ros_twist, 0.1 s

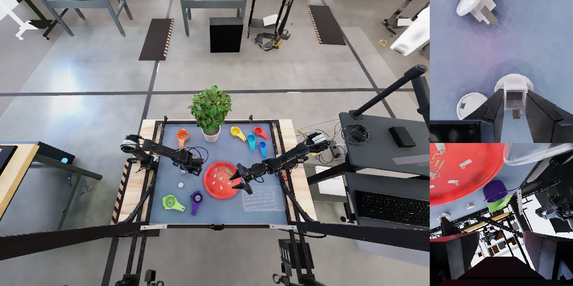R -141 -83 146, -32 87 -37, -90 -16 41, 53. L -32 192 40, -2 -1 -100, -43 -90 2, 16. Camera -301 19 1035, 43 0 -90, 0 -100 0

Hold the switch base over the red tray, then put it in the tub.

right_twist: {linear: {x: 0.000, y: 0.000, z: 0.000}, angular: {x: 0.00, y: 0.00, z: 0.00}}
right_gripper: {position: 0.052}
left_twist: {linear: {x: 0.001, y: 0.004, z: 0.033}, angular: {x: 0.00, y: 0.00, z: 0.00}}
left_gripper: {position: 0.000}
